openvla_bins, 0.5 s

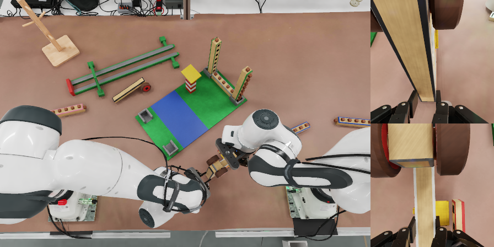R 205 140 934, -7 41 91, -54 -78 31, 31. L 88 234 954, 59 -14 79, 56 78 -28, 31. Camera 1036, -1 -35 -94

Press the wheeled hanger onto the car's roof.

128 128 128 128 128 128 0 128 129 128 127 128 127 107
